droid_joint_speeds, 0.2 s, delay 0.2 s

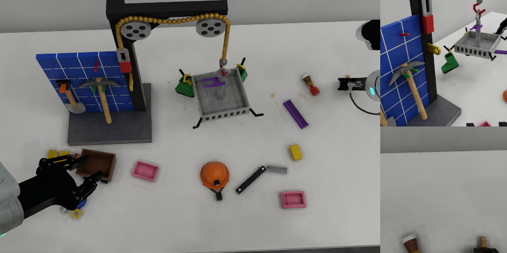R joints 50 96 35 32 66 -27 -153, 511 -303 17, 48 -3 -88, -7 -100 0, 11. L joints -36 -61 14 -91 101 42 11, 316 204 142, 53 -61 -59, -76 -65 0, 30. Camera 102 53 794, 39 -2 -92, -6 -100 0

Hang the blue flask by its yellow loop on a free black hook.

[-0.04, -0.02, -0.04, 0.10, -0.17, 0.04, 0.23, 1.00, 0.00, 0.00, 0.00, 0.00, 0.00, 0.00, 0.00, 0.53]
